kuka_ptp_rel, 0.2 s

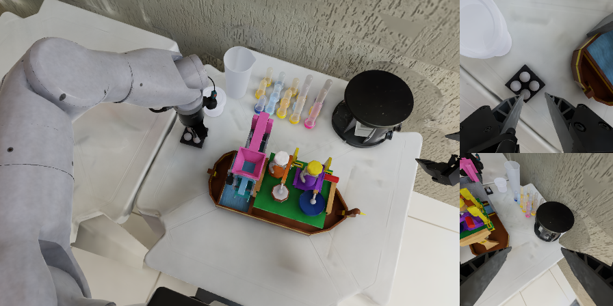R joints 40 -28 -69 -89 72 7 32, 498 -303 288, 45 42 -79, 81 -56 16, 82. L joints 2 -61 52 -63 -93 41 -19, 458 254 66, -1 0 -100, -66 -75 1, 36. Camera 100 12 897, 37 13 -92, 34 -94 0

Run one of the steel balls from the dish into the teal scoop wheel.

R: GRIP(82.3)
L: PTP_REL {A1 -0.28, A2 -0.40, A3 0.76, A4 0.13, A5 -0.47, A6 -0.25, A7 -0.18}
L: GRIP(36.2)
